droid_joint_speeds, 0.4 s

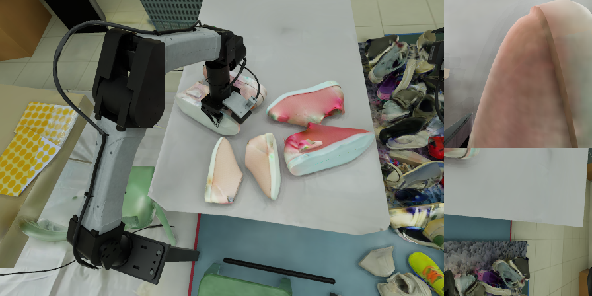R joints -8 131 102 -23 -38 -108, 571 -284 194, 56 55 -62, 65 16 74, 95. L joints -15 147 114 -68 1 97, 422 195 47, -17 2 -98, -91 37 17, 59. Camera 63 8 630, 39 25 -89, 26 -95 -15

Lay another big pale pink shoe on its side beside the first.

[0.00, 0.00, 0.00, 0.00, 0.00, 0.00, 0.02, -0.01, 0.00, -0.02, 0.02, -0.01, -0.02, 0.26]
